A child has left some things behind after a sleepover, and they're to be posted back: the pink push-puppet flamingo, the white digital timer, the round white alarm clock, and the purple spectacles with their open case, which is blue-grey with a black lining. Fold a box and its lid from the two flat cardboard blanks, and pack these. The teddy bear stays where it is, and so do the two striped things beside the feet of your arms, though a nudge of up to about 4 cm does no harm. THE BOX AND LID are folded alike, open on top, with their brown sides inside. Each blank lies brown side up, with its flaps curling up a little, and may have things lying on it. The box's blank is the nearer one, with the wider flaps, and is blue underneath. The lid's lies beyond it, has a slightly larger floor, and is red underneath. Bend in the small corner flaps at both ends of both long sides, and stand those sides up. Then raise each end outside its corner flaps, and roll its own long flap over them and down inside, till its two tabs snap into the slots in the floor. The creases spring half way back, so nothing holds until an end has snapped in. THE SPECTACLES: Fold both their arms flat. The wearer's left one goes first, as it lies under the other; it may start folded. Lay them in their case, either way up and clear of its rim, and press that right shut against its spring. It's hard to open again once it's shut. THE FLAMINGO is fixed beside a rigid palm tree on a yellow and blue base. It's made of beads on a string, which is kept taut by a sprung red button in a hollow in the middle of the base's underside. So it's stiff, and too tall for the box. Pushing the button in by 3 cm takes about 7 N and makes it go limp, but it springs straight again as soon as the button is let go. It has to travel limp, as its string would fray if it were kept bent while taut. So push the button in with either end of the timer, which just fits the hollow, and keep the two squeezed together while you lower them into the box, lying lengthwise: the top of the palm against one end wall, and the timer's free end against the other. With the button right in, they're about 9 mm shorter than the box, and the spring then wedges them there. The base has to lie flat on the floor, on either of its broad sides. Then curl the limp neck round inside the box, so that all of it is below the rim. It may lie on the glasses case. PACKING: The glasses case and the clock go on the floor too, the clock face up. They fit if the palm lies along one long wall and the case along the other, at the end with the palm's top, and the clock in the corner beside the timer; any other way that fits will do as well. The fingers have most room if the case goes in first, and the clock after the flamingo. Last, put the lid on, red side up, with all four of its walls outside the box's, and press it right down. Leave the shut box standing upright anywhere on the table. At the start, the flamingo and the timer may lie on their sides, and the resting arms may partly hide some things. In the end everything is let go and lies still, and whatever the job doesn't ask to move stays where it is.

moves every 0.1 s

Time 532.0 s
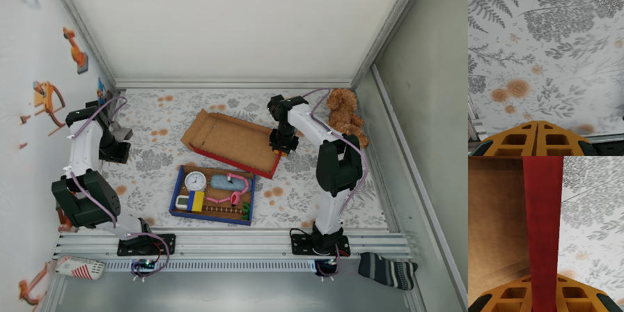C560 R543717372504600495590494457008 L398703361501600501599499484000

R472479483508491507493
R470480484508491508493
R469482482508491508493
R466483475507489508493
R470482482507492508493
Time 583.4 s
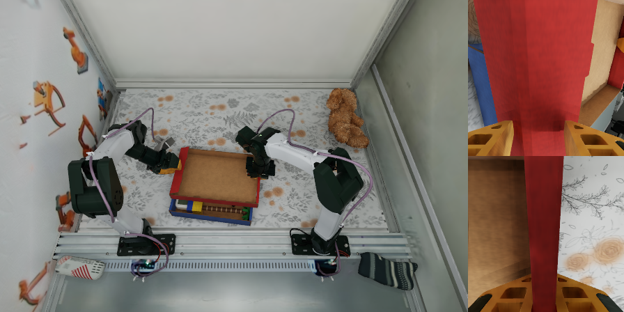C560 R522725353502600502599499485008 L445714358571570489569428490037

L499509504502499502500
L499509504
L499509504
L499509504
L499509504
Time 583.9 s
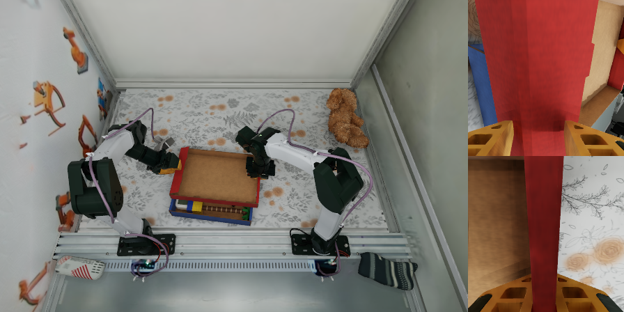C560 R522725353502600502599499485008 L445714358571570490569428490037

L499509504
L499509504
L499509504
L499513504502501508495
L499516504503501515495
L498519505503501520494
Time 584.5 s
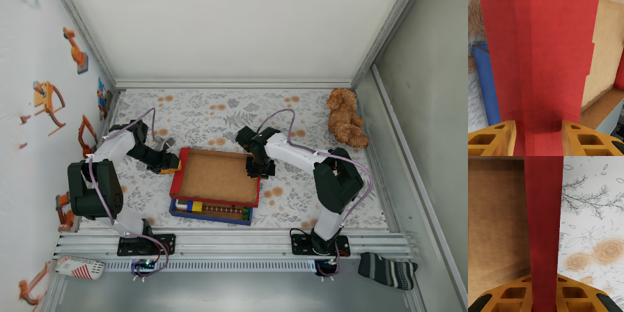C560 R522725353502600502599499485008 L445715358566575491574433489032

L498521505503500521500
L498521505501499517500
L498520504501499518500
L497521504501499520500
L497520504501499522500
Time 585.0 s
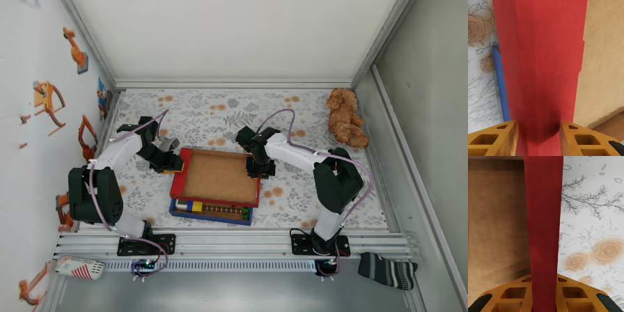C560 R523725353502600502599498485008 L446717358549587493586451486030

L496518504501499523500
L496518504501498523495
L496516504501498523495
L496513504500498517500
L497510505500498510500
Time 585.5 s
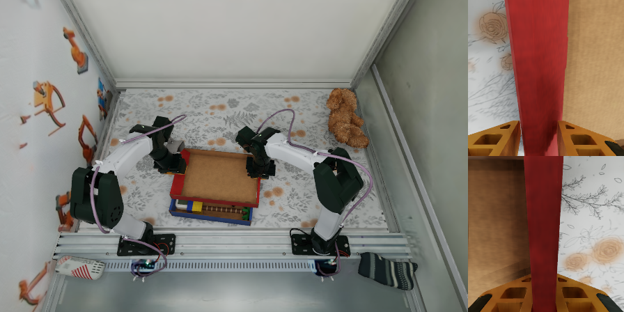C560 R523725353502600502599498485008 L445720358527596495595473484026

L497509505499498505500
L498508505499498504500
L498508505499499504500
L498508505499499504500
L498508505499499503500
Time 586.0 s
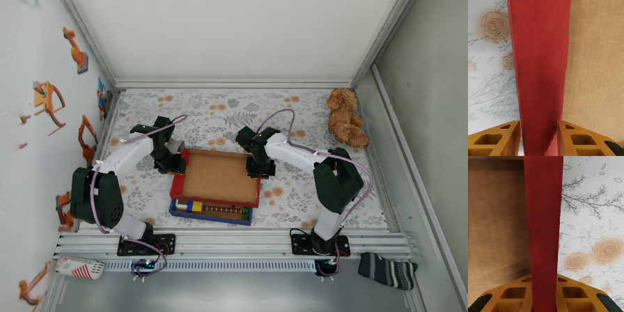C560 R523725353502600502599498485008 L445720358526597495595474485026

L497508505499499503500
L497511504500499510500
L497514504500499517500
L497514504500499516500
L497516504499498518500
L497518503499498519500
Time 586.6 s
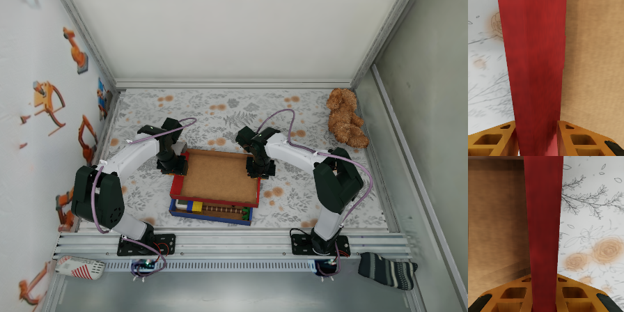C560 R523725353502600502599498485008 L445722357511599497598489484026

L497516504499498517500
L496513505499498512500
L496510505498497507500
L495509506498498505500
L495508506499498504500
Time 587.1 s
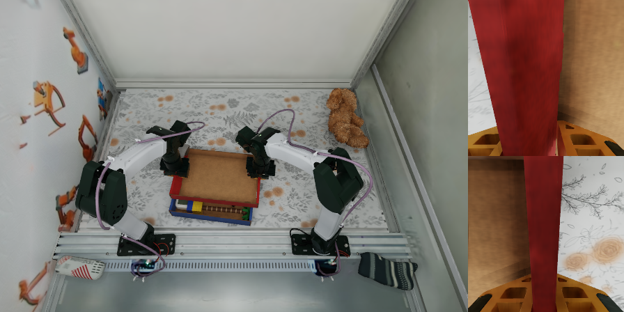C560 R523725353502600502599498485008 L445724357502600497599498484026

L495507506499499504500
L494507506499499504500
L494507506499499504500
L494507506499499504500
L494507506499499504500
L494507506499499504500
L494506506500499504500
L495505506501499503500
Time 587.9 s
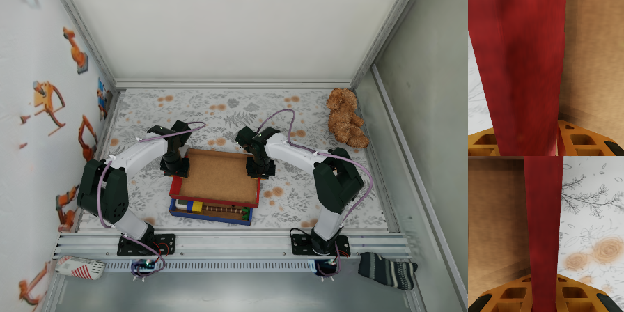C560 R523725353502600502599498485008 L445724357501600495599498485026

L495505506501499503500
L495505506501499503500
L495505506501499503500
L495505506501499503500
L495505506501499503500
L496505505
L497502507502500502475
L498499509503500501475
R498500501 L502499509503500500488
L505499509503500498493
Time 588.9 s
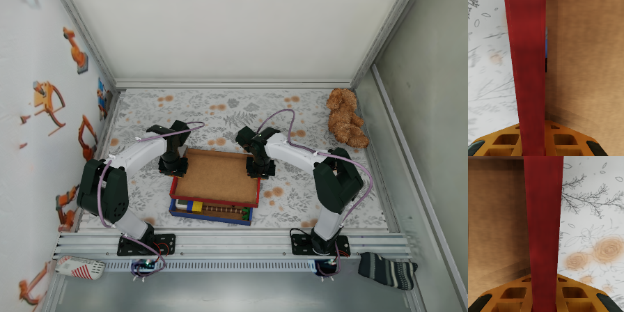C560 R522725353502600502599498485008 L443724357498600495599502485008

L505499509503499498493
L505499509503499498493
L505499509503500498493
L505499509503500498493
L505499509503499498493
L505499509503499498493
L505499509503499498493
L505499509503499498493
L505499509503499498493
R499500501500501501514 L504500507503499499514
R499500501500500500510 L504500505502499499510
R500500501500500500524 L503501503502500499524
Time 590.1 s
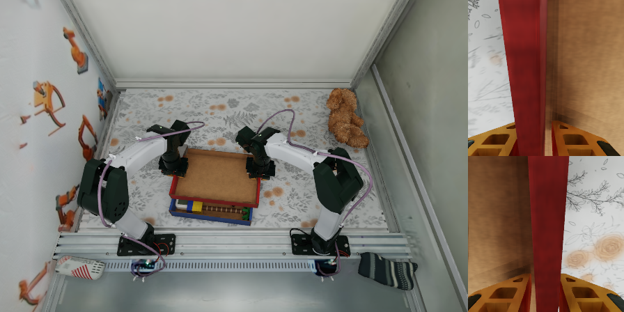C560 R522725353502600501599499484021 L443724357498600495599502485022

R500500502501499499515 L502501501501500499516
R501486503502499499509 L502488501501500499509
R500473504 L501474500
R501460504503499499500 L501461500
R504449507504500499500 L499454498
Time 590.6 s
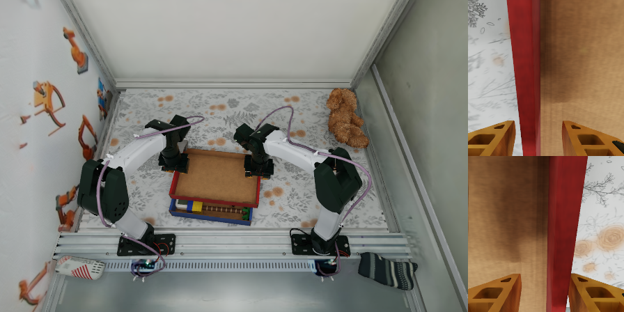C560 R520719352500600499599500485033 L444718359500600497599500485034

R512460509506500505500 L495465499500500494500
R519472510507501512500 L490478502499500487500
R522481511509500518500 L488487505500501481500
R520481517512500523500 L489488511502503477500
R511481522515498526494 L495488513504505475495
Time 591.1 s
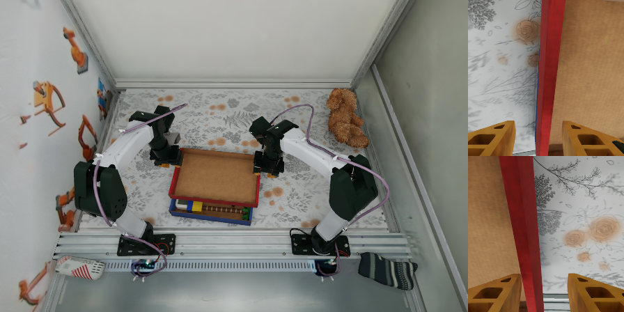C560 R525715352484599497597515480032 L440713362517598493598482490033

R506482524517496527494 L499488515506507473495
R505482524518496527495 L500489518507507472495
R504480525518496528500 L500490521508507472500
R504479525519496528500 L500491522508506472500
R504478525520496528500 L501490523508506472500
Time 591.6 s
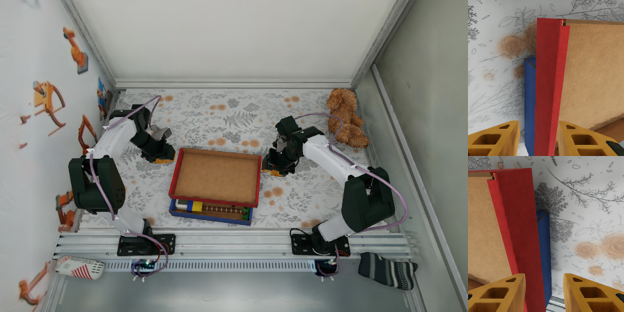C560 R529716355454589503587545480027 L438712367547588492587452491027

R505478524520496528495 L501489523509506472495
R505477524521497528495 L500488521508506472495
R505476524521497527495 L499488517507505471495
R505476522522497527500 L499486515506504471500
R499487519522496519488 L505497508507504478489
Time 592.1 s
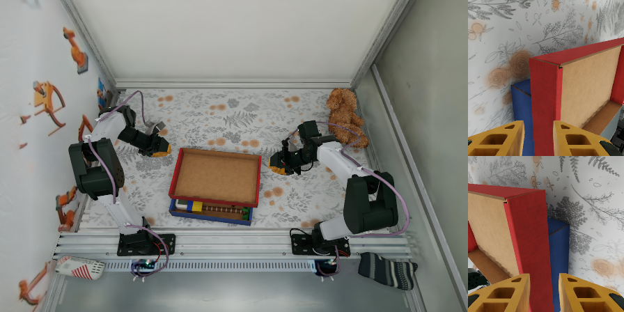C560 R531716358429569510567572481017 L435713376572569494568428487018

R495497515521496512490 L510506502507504485490
R492503513520496506495 L512511497507503491494
R495499515519498503500 L509511498506502494500
R496499517518499501490 L508511500507502496490
R497500517516500500490 L508510502507502497490
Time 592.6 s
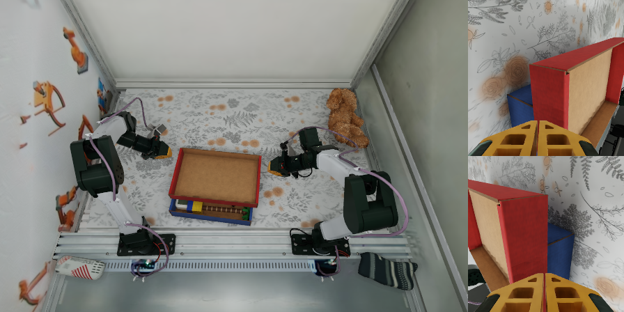C560 R529720359423563514562578490000 L437717375577563496562423484000

R498502515514500500500 L508511500506502497500
R499503514512501500500 L508509500505502497500
R500502515512501499500 L507508500505502497500
R500501515512501499500 L507508500504502497500
R500500515512501499500 L507509499504501497500
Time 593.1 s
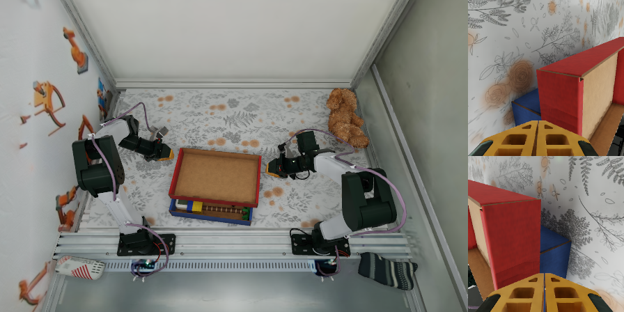C560 R528724359423562515561579493000 L438721376577563497562424481000

R500501514512502499500 L507509499503501497500
R501499513511502499500 L506506499503501497500
R502496514511502499500 L506503500503501497500
R503494515511502498500 L505501499502501497500
R503494515510502498500 L505501498501501497500
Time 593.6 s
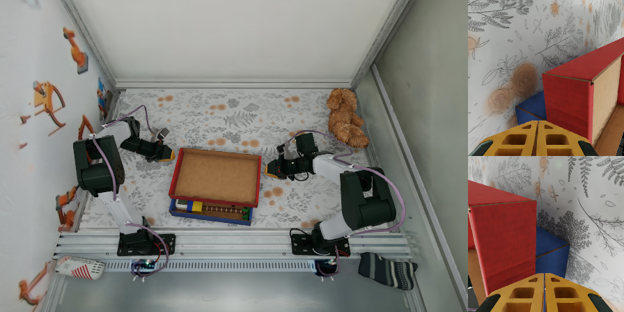C560 R527725359422561515561579494000 L439723376577563498562424479000

R503494514510502498500 L505501497
R503494513510502498500 L505501497
R503494514510502498500 L505501497
R504494513510502498500 L505501497
R504494513510502498500 L505500497
R504494513510502498500 L504500498
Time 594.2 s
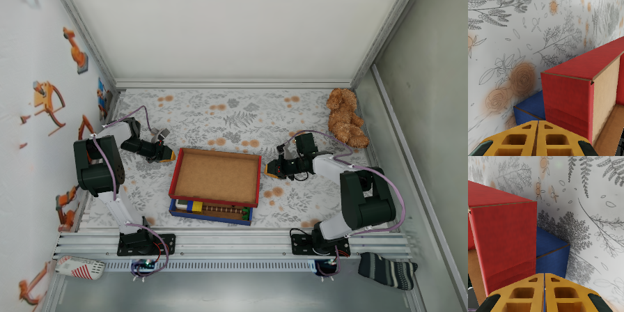C560 R527725359422561516561579494000 L440723375578562498561423480000

R504494513510502498500 L503499499
R504494513510502498500 L502500499
R504494513510502498500 L502500499
R504494512509502498500
R504494510507501498500
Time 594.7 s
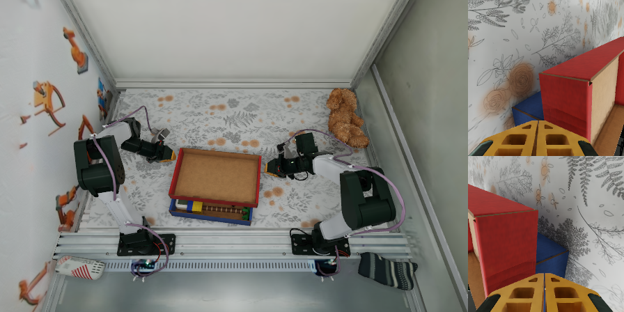C560 R527725361423561518561579496000 L440723375579562498560423480000

R503494506506501499500
R502494505505500499500
R501494504505500499500
R501494504505500499500
R502494504505500499500
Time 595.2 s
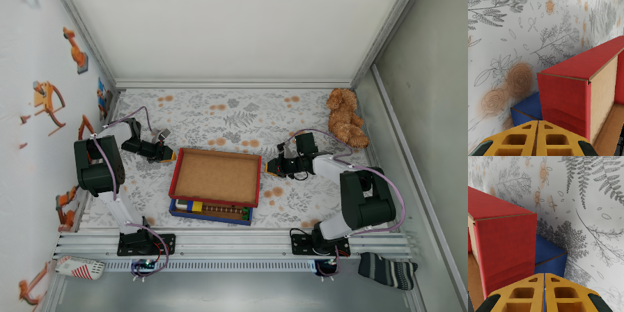C560 R527725361423561519562579497000 L440723375579561498559422479000

R502494504504500499500
R502494504504500500500
R501494504504500500500
R501494504504500500500
R501494503504500500500
R501494504504500500500
R501494503504500500500
R501494503504500500500
R501494503504500500500
R497492503504499500500 L503499498
R493491503505499501500 L507499497499500499500
R491490503505499501500 L508498496
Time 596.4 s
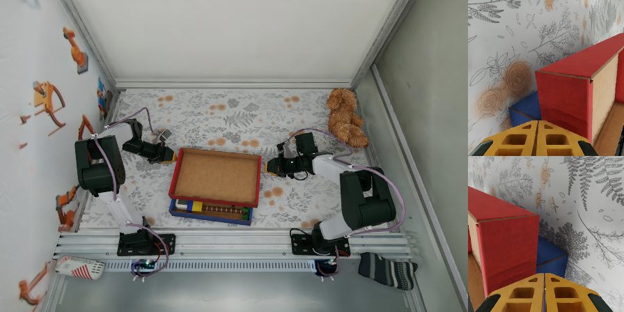C560 R527725362423561519562579498000 L441724374579561497559422478000

R490489503505499502500 L508496498500499498500
R491490503504499502500 L506495499
R492490503503499502500 L505493499500498498500
R491490503503499502500 L505491500
R490490503503499502500 L506490499500498498500
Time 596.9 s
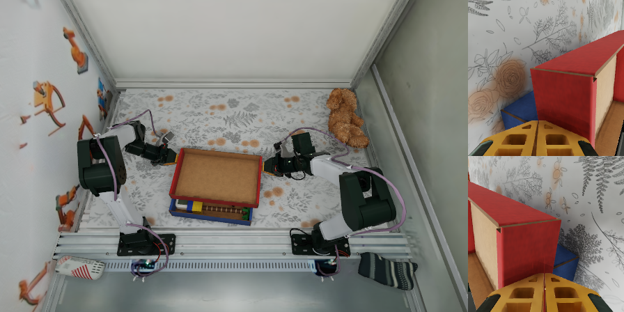C560 R524724362422560519561579500000 L444725373580559495557421479000

R492490503504499502500 L505490499
R492489503504499502500 L505490499
R492489503504498503500 L505489499
R492488503504498503500 L505489499
R492488503505498503500 L505489499
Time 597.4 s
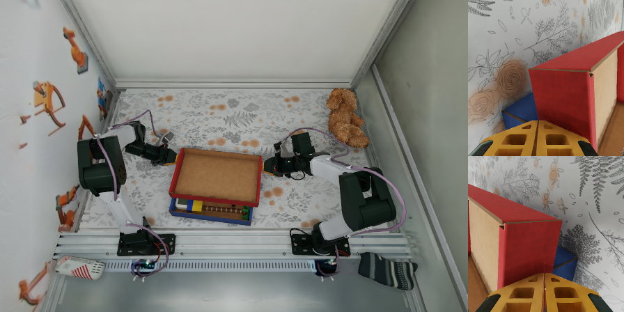C560 R524724362423561520562579498000 L444725373580559496557421479000

R492488503505497503500 L505489499
R492488503505497503500 L505489499
R492488502505497503500 L505491499
R492488502505497503500 L504494498
R491488502504497503500 L504497498
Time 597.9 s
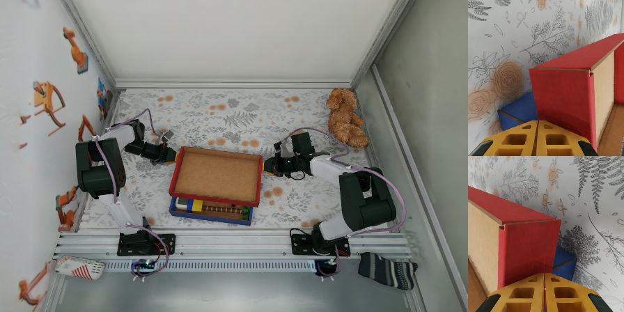C560 R524724362423561520562578498000 L444723373580560498558421479000

R491488502504497504500 L504498498
R491488502504497504500 L504498498
R496490502504498503500 L500500500499500499500
R502493503503500501500 L496502501500500500500
R506495503 L492504503500500501500
R509498502502501500500 L489506504501499502500
R508498501 L489507504
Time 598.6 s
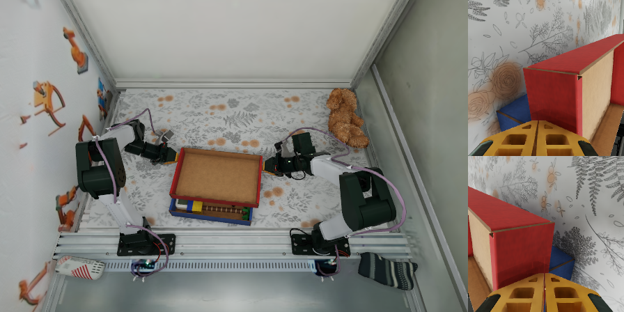C560 R525725362424561521562578499000 L444723373581559498558421479000

R506496499 L486504504500499503500
R504493499 L484501504500499503500
R503491498 L482499504500499503500
R504489498 L481496504501500503500
R503490499 L482497505501499503500
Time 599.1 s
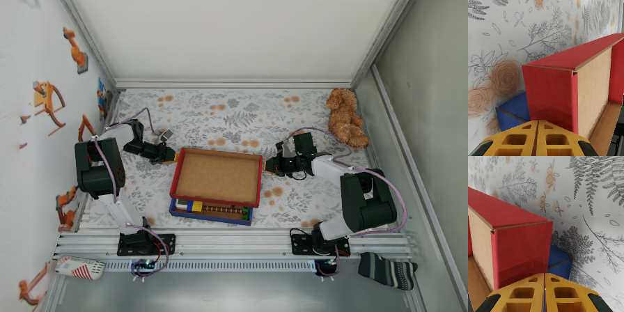C560 R526724362424561521562578499000 L443721373581559498557421479000

R503491500 L484499505501500503500
R502492500 L486502504501500503500
R502491501 L486502505501500504500
R502491501 L486503505501499504500
R502491501 L486503505501499504500
R502491502 L486503505501499504500
R502491502 L486503505501499504500
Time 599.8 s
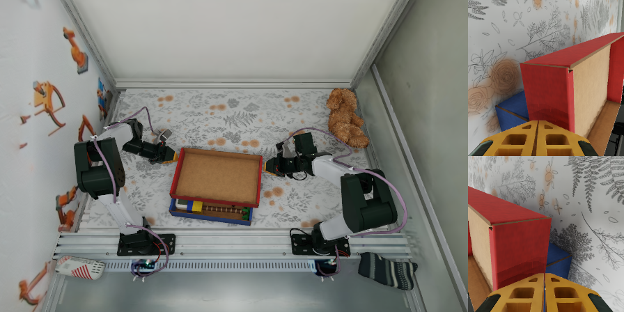C560 R526724362424562521563578498000 L443721373581559497557421479000

R502491502 L486503505501499504500
R502491502 L487504504501500504500
R502491502 L491505502500500503500
R501491502 L495506499499501503500
R499492502 L497507498498501502500
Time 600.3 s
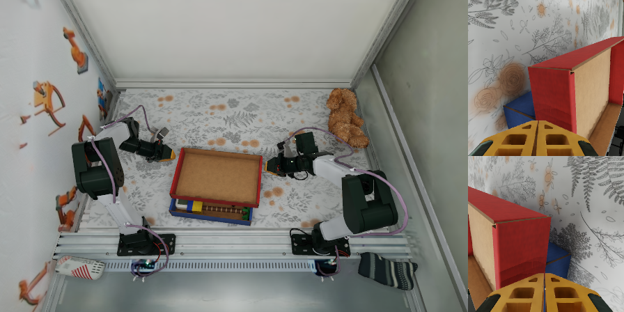C560 R527723362424561521563578499000 L440720375580560500558422478000

R498494502 L497507499498501502500
R499497501 L497507499498501502500
L497507499498501502500
L497507499498501502500
R499498501 L496507499498500502500
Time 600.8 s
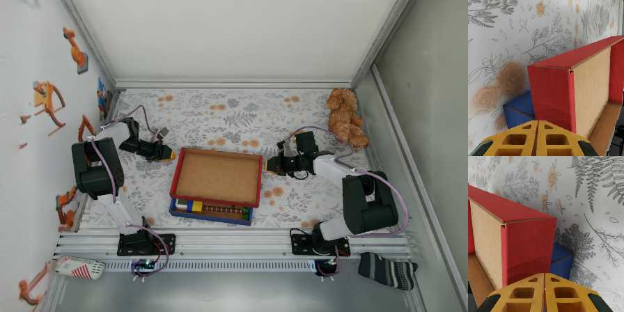C560 R527722362424561521562578499000 L440720374580560500558422478000

R499498501 L497507499498500502500
L497507499498500502500
L497507500498500502500
L497507499498500502500
L497507499498500502500
L497507500498500502500
L497507500498500502500
R497498501 L502507499498501502500
R494498501501499501500 L506506498498502501500
R494498501 L507506498
R493498501501499501500 L508506498
R491497501501498502500 L511505498497501500500
R490497501501498502500 L511505498
R490497502502498502500 L511505499497500499500
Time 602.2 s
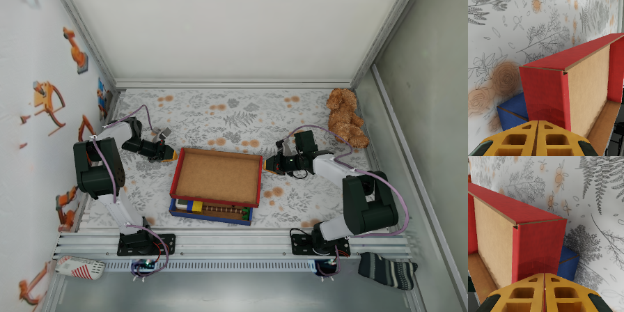C560 R525721362423560521562579501000 L442720374580560497558421478000

R490498502502499502500 L512505499
R490498503502499503500 L512504499498500498500
R491498503502499502500 L510504499
R493499503 L508504498
R493499503 L508504498
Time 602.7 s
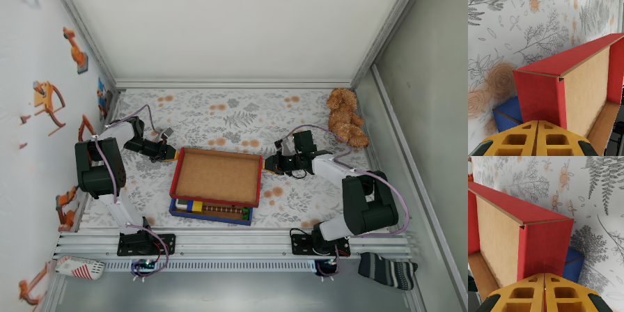C560 R524721362422559520561579501000 L444720374580560497558421478000

R493499503 L507504498
R493499503 L508504498
R493499503 L508504498
R494499503 L508504497
R494499502 L508503496498500498500
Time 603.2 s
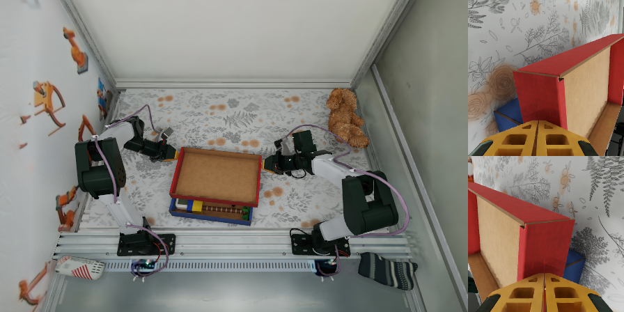C560 R524720363422559521561579502000 L444720374580560497558422478000

R495500501 L508503496498500498500
R495500501 L508503496498500498500
R495500500 L508503496498500498500
R495500500 L508503496498500498500
R495500500 L508503496498500498500
R495487496504498502500 L507490493501500497500
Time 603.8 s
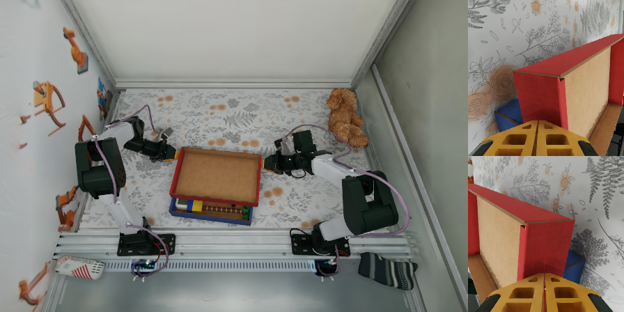C560 R524720363423559522561579502000 L444720375580560498558422478000

R495474493507499501500 L505475491505501497500
R494461490510499501500 L504462488508501496500
R495454486511499501500 L504454486509501496500
R496456486509499500500 L504451484508501495500
R498460486507500499500 L505451485508502494500
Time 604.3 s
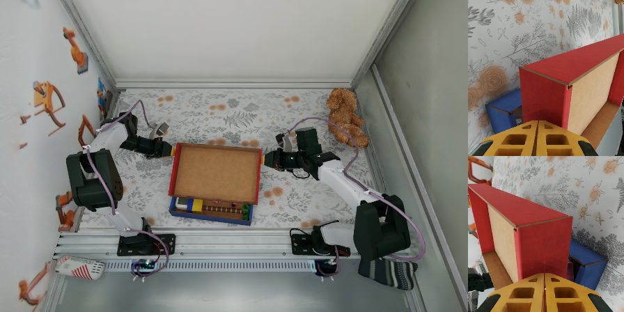C560 R522705361422555530560578515000 L442708373579561506559425470000

R499462490509501498500 L507449489511502493500
R501463493512501497500 L508447493515503493500
R502463497514502497500 L509445495518503492500
R502463500516501497500 L510444497519503491500
R504469510514501496500 L512450504517503491500
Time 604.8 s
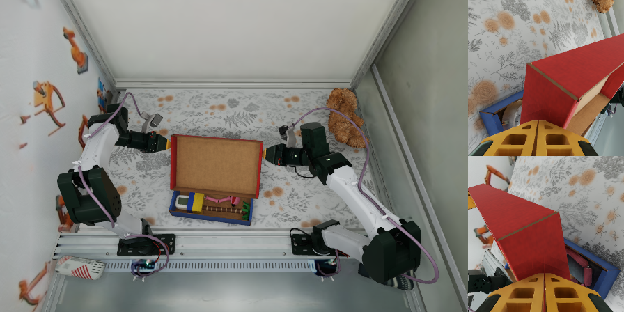C560 R522689360423549540562574528000 L442693372580558517559432455000

R506475519513501496500 L514456512515504491500
R507479524511501496500 L515461519513504491500
R508485528510501496500 L517464522512504491500
R507497535505501496500 L518477532508504492500
R506507538502500497500 L518490538503504493500
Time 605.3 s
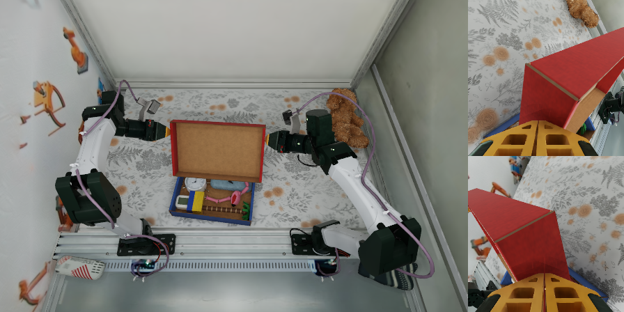C560 R524680370425546548565568535000 L444682380581553523556438446000

R505512537 L517499540500504493500
R502508524 L515499528501503494500
R500501521503497501500 L514497524502502494500
R499496520504497502500 L513494522503502495500
R500497522504497502500 L513495524502503495500
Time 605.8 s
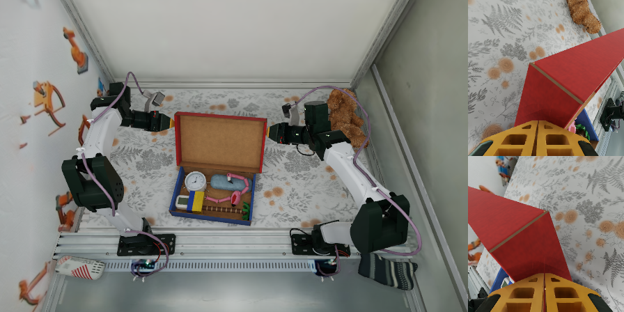C560 R526684379427550547566568532000 L445684389582553522555436447000

R500499519503497502500 L513498522502503495500
R499499516503496502500 L513498518501503495500
R499498514503497502500 L513497516501503495500
R499499513503497501500 L513496516502503496500
R499499513503497501500 L513496515502503496500
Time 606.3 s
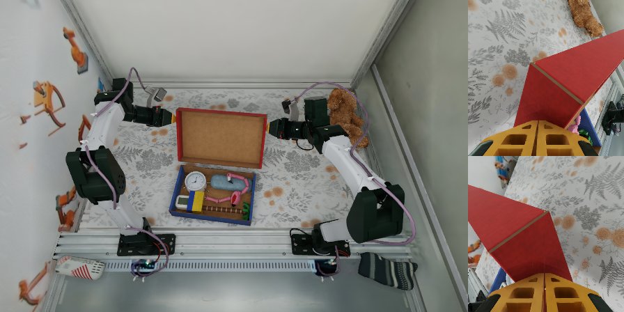C560 R527685384427549546566568532000 L446685394582553521555435448000

R499500513503497501500 L514497514502503496500
R499500511502497502500 L514497513502503496500
R499499507502497502500 L513498510502503496500
R498498505503497502500 L512497508502503496500
R498497504503497502500 L512497507502503496500
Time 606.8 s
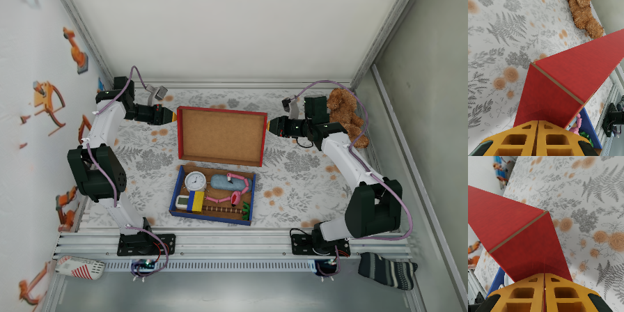C560 R527686386427550546566568532000 L446685396582552521555435448000

R498497504503497502500 L512497507502503496500
R498497504503497501500 L512497507502503496500
R498498504503497501500 L512497507502503496500
R498498504503497501500 L512497507502503496500
R498498504502498502500 L511496505502503496500
R497498503502497502500 L510495502501503496500
R496498503502497502500 L509494499501503496500
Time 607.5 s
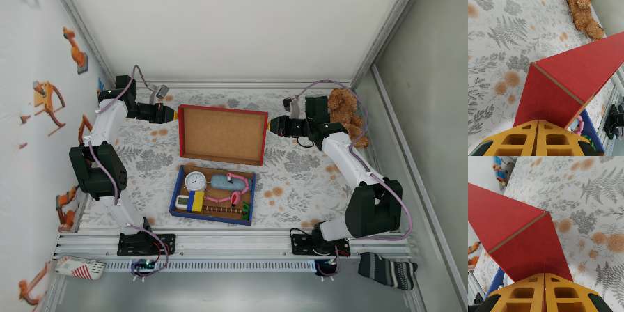C560 R528686386427549547566568532000 L447686398583552522554435447000

R496498503502497502500 L508495498500503497500
R495498503502497502500 L508496497500503497500
R495498502502497502500 L508496497500503497500
R495498502502497502500 L507496496500503497500
R495498503502497502500 L507496496500503497500
R496507509502497502500 L508503501500502497500
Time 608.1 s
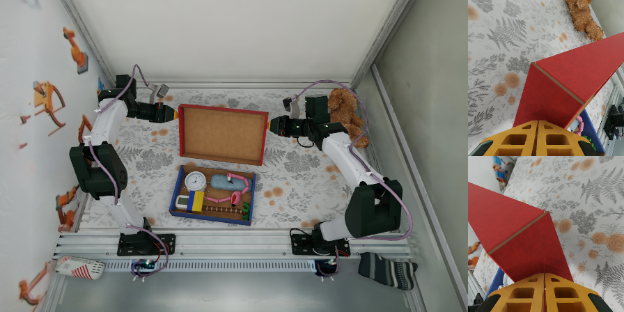C560 R528686386427549547566568532000 L448686399583551522554435446000

R497515516502497501500 L508510507500502497500
R498521520502497501500 L508517511500502497500
R498524519502497501500 L508523512499502498500
R496523511503496502500 L507526506499502498500
R495524503504496502500 L505528499499502498500
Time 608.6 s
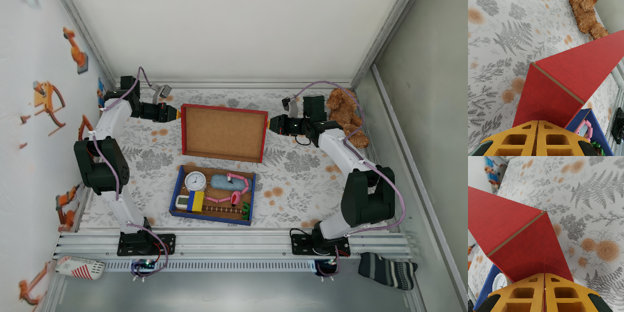C560 R529693392428550548567567531000 L448692403583551522554436445000

R494530497503496502500 L505530494498502498500
R494533495502495502500 L504531492498502498500
R492520485502495502500 L501519483
R489508474502495502500 L499508473500501498500
R488496465503495502500 L497496464
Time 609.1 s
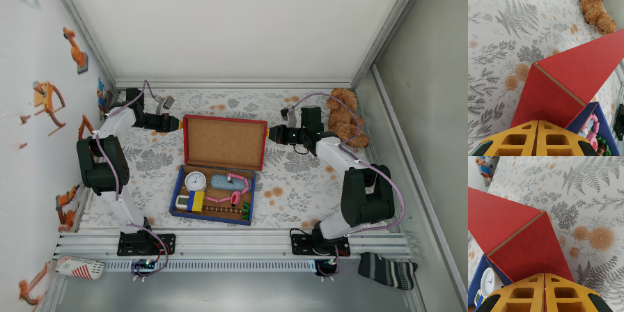C560 R529703388428551547567568530000 L449703398583552519554432450000

R487484460504495502500 L495482460504501498500
R488480459504496503500 L495474459506501498500
R490487458501497502500 L497477456505502498500
R492498457497498501500 L498484454502502498500
R493505459495498501500 L498489454500502497500
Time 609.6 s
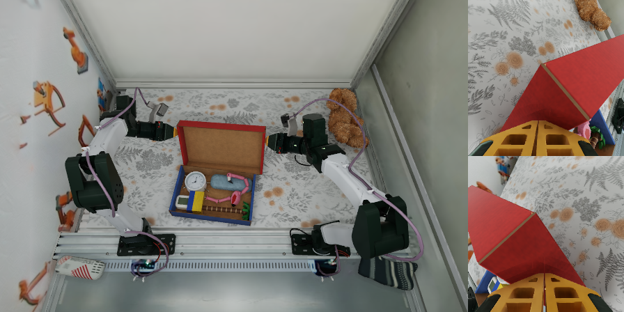C560 R526693375426546549565566537000 L446697387582551524555436446000

R494508463494498500500 L499491458499502497500
R495510473494498500500 L500492467499502497500
R496510478495499500500 L501492471499502497500
R496510479495499500500 L501493471499502497500
R496510478496499500500 L501494470498502496500
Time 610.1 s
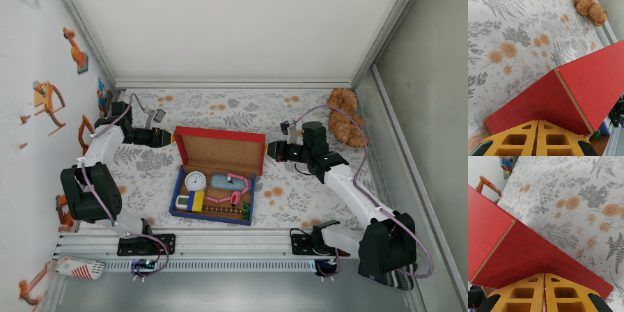C560 R524693367426546549565566536000 L445695380582552524555437446000

R496507480496498500500 L501493472498502496500
R497508482496498500500 L501494473498502496500
R497508483496498500500 L501494474499502496500
R497509482497498500500 L501494474499501497500
R497509483497498500500 L501494475499501497500
